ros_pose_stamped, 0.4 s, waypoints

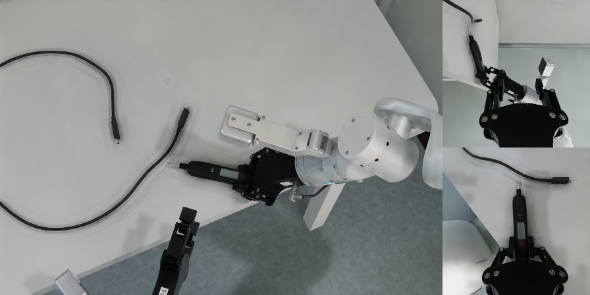R 470 -147 17, 35 50 -79, 82 -57 0, 23. L 408 -38 110, 78 -62 1, 1 2 100, 52. Camera 180 5 967, 34 -13 -93, -36 -93 0
right_pose: {position: {x: 0.4698, y: -0.1467, z: 0.0171}, orientation: {x: -0.840, y: -0.436, z: -0.287, w: 0.149}}
right_gripper: {position: 0.0231}
left_pose: {position: {x: 0.4080, y: -0.0379, z: 0.1105}, orientation: {x: 0.631, y: 0.314, z: 0.300, w: 0.642}}
left_gripper: {position: 0.0521}

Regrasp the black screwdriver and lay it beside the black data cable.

right_pose: {position: {x: 0.4697, y: -0.1479, z: 0.0178}, orientation: {x: -0.840, y: -0.436, z: -0.287, w: 0.149}}
right_gripper: {position: 0.0417}
left_pose: {position: {x: 0.4059, y: -0.0385, z: 0.1106}, orientation: {x: 0.628, y: 0.317, z: 0.301, w: 0.644}}
left_gripper: {position: 0.0527}
